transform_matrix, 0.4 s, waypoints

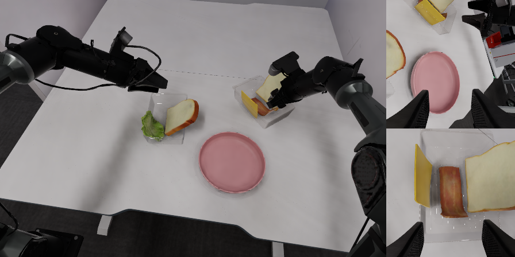R 504 -244 146, 45 21 -87, 62 -77 14, 56. L 377 92 273, 20 -81 -55, -32 -59 74, 39. Camera 6 -50 674, 54 8 -84, 15 -99 0
right matrix: 0.640 0.622 0.451 0.504 0.604 -0.770 0.205 -0.244 0.475 0.142 -0.869 0.146; gripper: 0.056
left matrix: 0.926 -0.320 0.199 0.377 -0.029 -0.588 -0.809 0.092 0.375 0.743 -0.554 0.273; gripper: 0.039

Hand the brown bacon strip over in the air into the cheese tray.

right matrix: 0.576 0.596 0.560 0.492 0.589 -0.777 0.221 -0.250 0.567 0.203 -0.799 0.181; gripper: 0.055
left matrix: 0.926 -0.321 0.200 0.377 -0.029 -0.588 -0.809 0.092 0.377 0.743 -0.553 0.273; gripper: 0.040
